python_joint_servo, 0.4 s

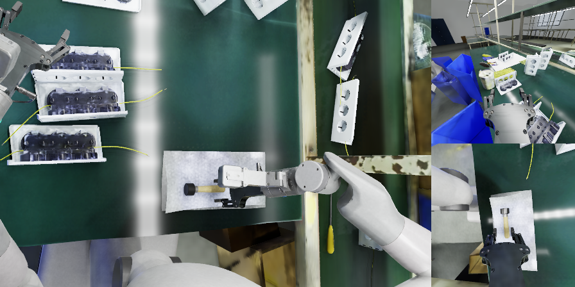R joints 94 65 -112 -125 44 41 51, 235 -124 70, -22 37 -90, 98 9 -20, 40. L joints 2 11 -30 -126 0 48 -49, 465 311 223, 93 -29 -23, -30 -96 0, 70. Camera 257 251 851, 10 -40 -91, 14 -90 41
right.servo_j([1.641, 1.138, -1.963, -2.181, 0.771, 0.722, 0.885])
right.gripper.move(0.040)
left.servo_j([0.039, 0.188, -0.520, -2.192, -0.008, 0.837, -0.862])
left.gripper.move(0.070)

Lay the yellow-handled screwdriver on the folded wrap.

right.servo_j([1.666, 1.280, -2.015, -2.162, 0.717, 0.759, 0.950])
right.gripper.move(0.039)
